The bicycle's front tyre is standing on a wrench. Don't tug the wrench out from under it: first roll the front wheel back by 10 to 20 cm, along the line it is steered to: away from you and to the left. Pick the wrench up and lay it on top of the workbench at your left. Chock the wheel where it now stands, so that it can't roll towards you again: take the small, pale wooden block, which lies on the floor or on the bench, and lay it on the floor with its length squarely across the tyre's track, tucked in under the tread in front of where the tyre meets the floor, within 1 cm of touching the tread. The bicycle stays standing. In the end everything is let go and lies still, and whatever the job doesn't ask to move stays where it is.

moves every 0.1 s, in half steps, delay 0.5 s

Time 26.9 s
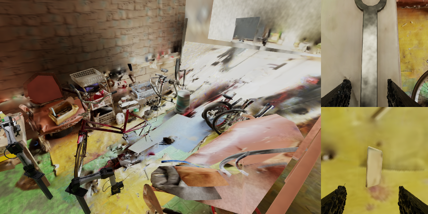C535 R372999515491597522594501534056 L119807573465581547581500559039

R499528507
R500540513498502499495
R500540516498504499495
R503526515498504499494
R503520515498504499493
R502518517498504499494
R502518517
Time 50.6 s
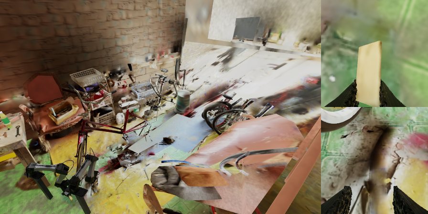C535 R293966540452568556577501564045 L229999503540586468445495417021

L448528597484456492500
L455536592482460490500
L461538595489464488500
L465540593492468488500
L471532570496478492500
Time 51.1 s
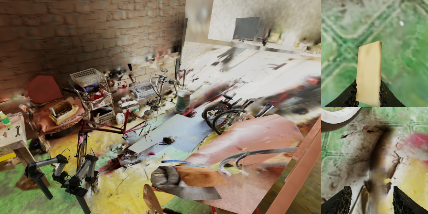C535 R293966540452568556577501564045 L220999535552585492495494400021

L477524546498486493500
L485512511
L491508492
L493502486
L496502489
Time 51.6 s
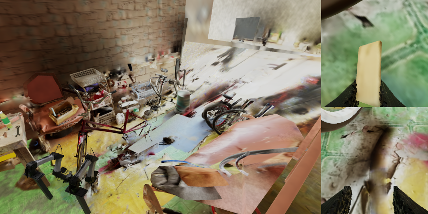C535 R293966540452568556577501564045 L213999560560579509525492404021

L496500492
L495500493
L495500493
L495500496
hold
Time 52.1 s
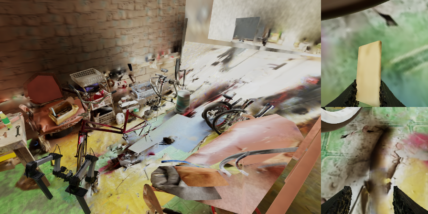C535 R293966540452568556577501564045 L212999563562578510528490404021

hold
hold
hold
L516504506497500500500
L531508510494500501500
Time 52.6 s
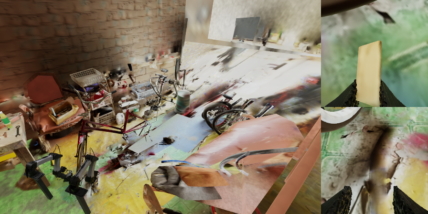C535 R293966540452568556577501564045 L211999562561578508527490404021

L547510515493498499500
L554510519
L553510515494496501500
L546510510495494503500
L544512510496494505500
L544512513498492506500
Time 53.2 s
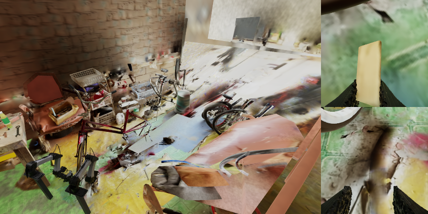C535 R293966540452568556577501564045 L213999562562578507526488404021

L534512518501492506500
L526512519502492507500
L512512517504492508500
L503512515506492508500
L500512516508492509500
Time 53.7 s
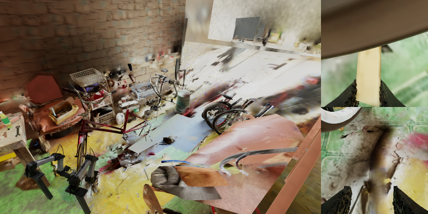C535 R293966540452568556577501564045 L224999564564577504523485404021

L500510516511494509500
L500510518512494507500
L501510521514494509500
L499510523516494508500
L498510524518494510500
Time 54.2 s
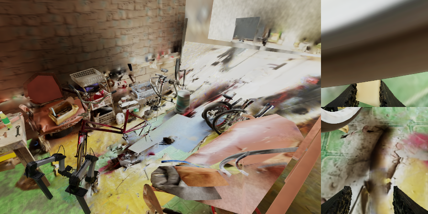C535 R293966540452568556577501564045 L227999566563578505525486404021

L497510526520494511500
L497510526520494511500
L497510526521494509500
L496510527522496511500
L496510527522496511500
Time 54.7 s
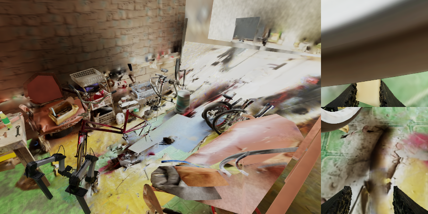C535 R293966540452568556577501564045 L226999566563578506525487404021

L497510526521496512500
L497510526520496511500
L497510526520496511500
L497510526520496511500
L497510526520496511500
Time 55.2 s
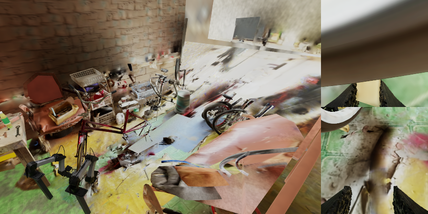C535 R293966540452568556577501564045 L226999567563578508526489404021

L497510526520496511500
L497510526520496511500
L495508525518498512500
L497508526517498511500
L497508526517498511500
L500502510511500509500
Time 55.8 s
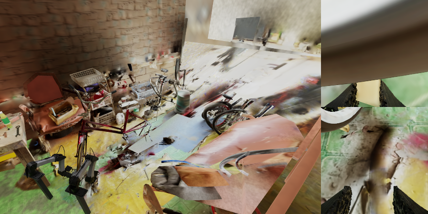C535 R293966540452568556577501564045 L226999567563577509526490404021

L502498494508500506500
L501498496508500506500
L503496500509500505500
L506498499505502504500
L506498499
L507498498
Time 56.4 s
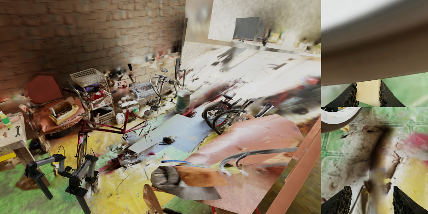C535 R293966540452568556577501564045 L226999567562577510527491404021

L507498498
L507498498
L507498498
L507498498
L507498498
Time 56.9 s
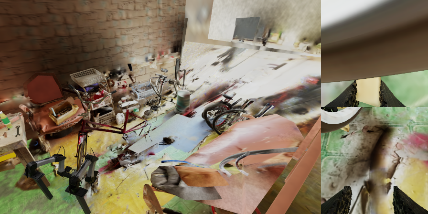C535 R293966540452568556577501564045 L226999567561578513528494404021

L504498498502502501514
L503498500500500500514
L504498498500500500509
L503498497
L484490492
L465480486
L443456484499500507500
L439430499502500510500
L449400528510500513500
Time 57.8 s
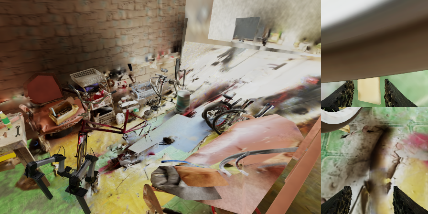C535 R293966540452568556577501564045 L226999568561578513528494404034

L464386553519500515500
L474404559520500514500
L478430549515498513500
L484464538509496508500
L487480525506496505500
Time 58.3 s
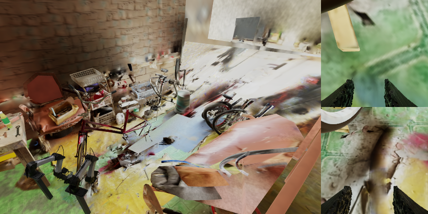C535 R293966540452568556577501564045 L213999555554584505527489404034

L492486525504494501500
L495484525503494500500
L495484525503494500500
L497484523503494500500
L498486524503494500500
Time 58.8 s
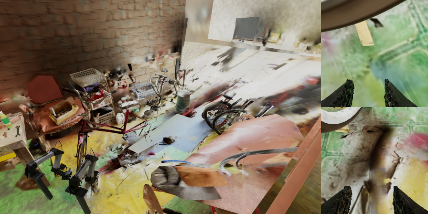C535 R293966540452568556577501564045 L210998559548587510524498403034

L502488520
L501494511
hold
L499502494
L499502494
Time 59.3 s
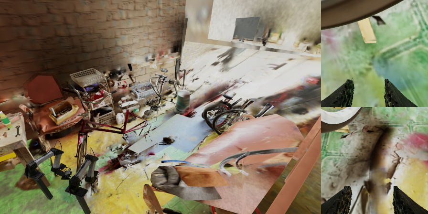C535 R293966540452568556577501564045 L209997561547588512526499403034

L499502494
L498502496
L498502496
hold
L500502497
hold
L500502497
L500502497
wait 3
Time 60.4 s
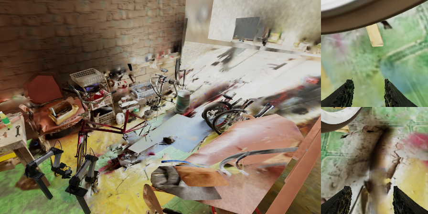C535 R293966540452568556577501564045 L210996563547587513527500404034

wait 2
L509522502498500493511
L516542506499500486512
L525568508498500477521
L530582499495502472515
L521560484492502478508
L527550480489504478511
L530542486491504480511
L530544491492502481506
L530536486491502485500
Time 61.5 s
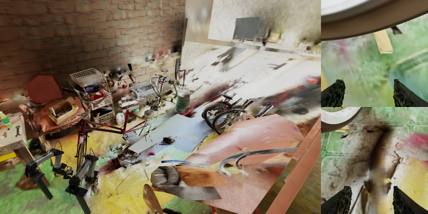C535 R293966540452568556577501564045 L213999567552584517528502404059

L531526479490504490500
L531520479491504492500
L532516477492506494500
L529514477493504496500
L523514478493504496500
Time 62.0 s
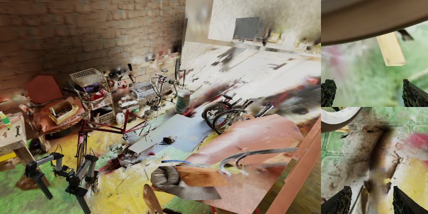C535 R293966540452568556577501564045 L216999569559579517529498404070

L521512478494504498500
L518512481
L515512481
L511512483
L506512484
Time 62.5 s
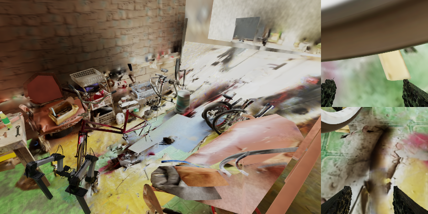C535 R293966540452568556577501564045 L221999570560578515528496404070

L501514483
L501514483
L501514483
L501512483
L500510484
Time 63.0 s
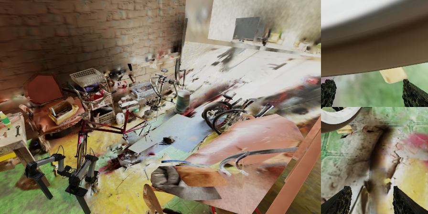C535 R293966540452568556577501564045 L224999570561578513528495404070

L500506490
hold
hold
L503498503
hold
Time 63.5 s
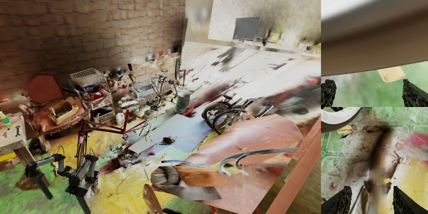C535 R293966540452568556577501564045 L224999568561578512527494404070

hold
L499496507500494500513
L500494513500488500513
L497494513502482501518
L496492515502478501511
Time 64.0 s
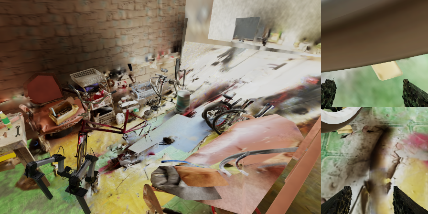C535 R293966540452568556577501564045 L224999568561578512527494404070

L493492515503472503506
L490492512502468504500
L488492511502466504500
L488492511502464504500
L487492513500462503500
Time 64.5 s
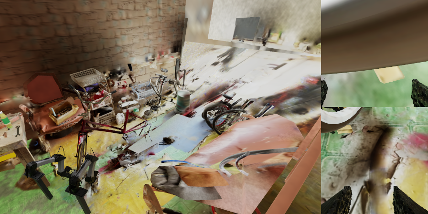C535 R293966540452568556577501564045 L224999569560578515532493406093

L487492510500460503500
L487494510502460504500
L486496507501460506500
L488496508501462506500
L485498509501462506500
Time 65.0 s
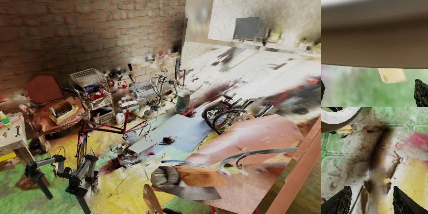C535 R293966540452568556577501564045 L223999568555581523548492413093

L485500506501466506500
L485500503501468506500
L486500501501474506500
L484500500499478504500
L489500501500482503500
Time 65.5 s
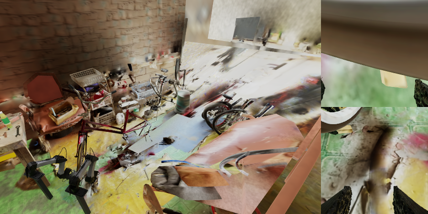C535 R293966540452568556577501564045 L223999568548582531564491424093

L492500504500486503500
L492500504500488503500
L492502501500490503500
L492502501500492503500
L492502501500492503500
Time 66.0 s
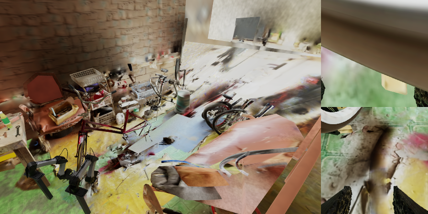C535 R293966540452568556577501564045 L223999568543583535572492432093

L492502501500492503500
L492502501500492503500
L492502501499492502500
L492500501499492502500
L494498498499496502500
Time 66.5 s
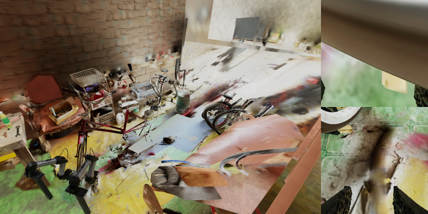C535 R293966540452568556577501564045 L223999568542583536574492433093

L499496494498502499500
L500496497498502499492
L501496498501500498492
L500496500500500500495
L500496500
L500496500
L499496502
L499496502502502501492
L500496500502502501492
L500496503
L503494505
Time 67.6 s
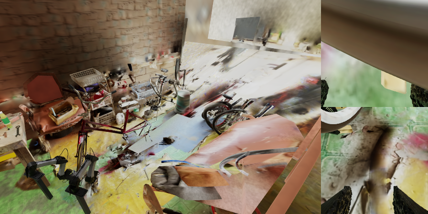C535 R293966540452568556577501564045 L223999568542583536574492433086

L503494505
L503496505
L505496507501502498492
L506496508501502498492
L506496508501502498495
L505496507
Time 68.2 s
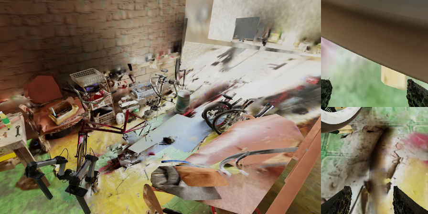C535 R293966540452568556577501564045 L223999567542584536574492433078

L505496507
L505496507
L508496506501500498492
L506496505501500498492
L506496505
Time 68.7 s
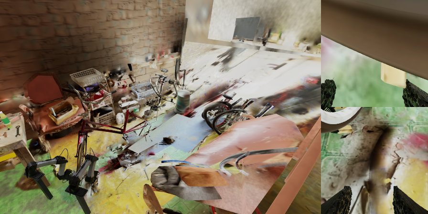C535 R293966540452568556577501564045 L223999567542584535574492433070

L505496507
L505496504
L503498503
L500500500498500499492
L500500500498498499492
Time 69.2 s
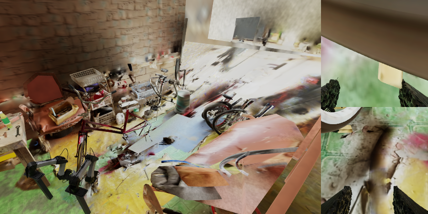C535 R293966540452568556577501564045 L223999567542584536573492432062

L500500500500500500495
hold
hold
hold
L500500500500500500492
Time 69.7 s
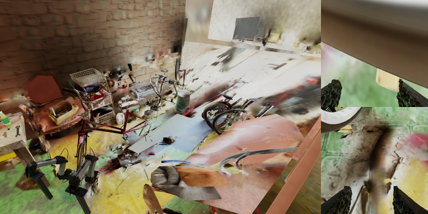C535 R293966540452568556577501564045 L223999567542583536573492432055

L500500500500500500492
hold
hold
hold
hold
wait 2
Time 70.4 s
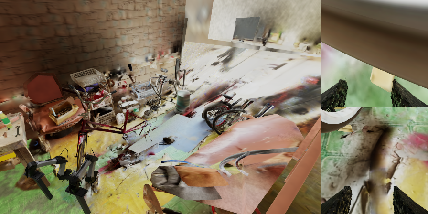C535 R293966540452568556577501564045 L223999567542583536573492432047

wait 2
L499500502
L498500506
L496500507
L497500510
L494502513
L493502515
L494502513
L496500515
L499500514
L500498516
L501498514
L503498513
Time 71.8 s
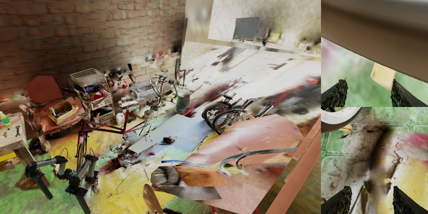C535 R293966540452568556577501564045 L222999568542584535574492433047

L503498513
L502500510
L502500510
L502500507
hold
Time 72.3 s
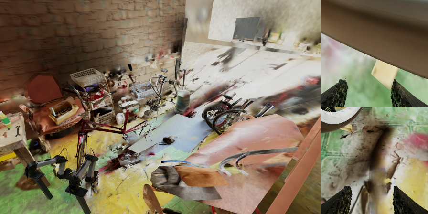C535 R293966540452568556577501564045 L221999569542584535573492433047

hold
hold
hold
L503496500503500497507
L507490498504502495507
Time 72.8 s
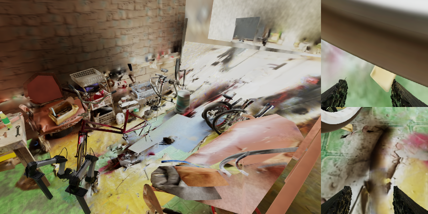C535 R293966540452568556577501564045 L222999570542584535573492432047

L493486489505504497506
L480480481507506498500
L462470471507516501500
L448464459506522505500
L442442463505532509500
L448420472505540512500
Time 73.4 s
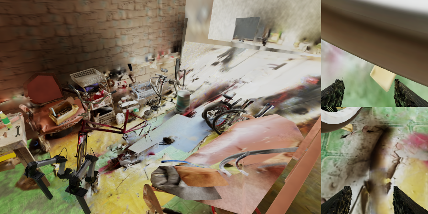C535 R293966540452568556577501564045 L222999570543583535572492432054

L456408484507540511500
L464408493508538509500
L473432488505532507500
L475456477501524506500
L484484469497516503500
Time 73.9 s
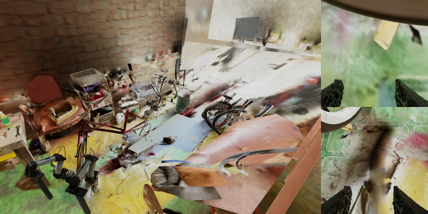C535 R293966540452568556577501564045 L210999562540587528565494424055

L489498463495510503500
L494502464493508502500
L494504466492504501500
L495504465492504501500
L494504466492502501500
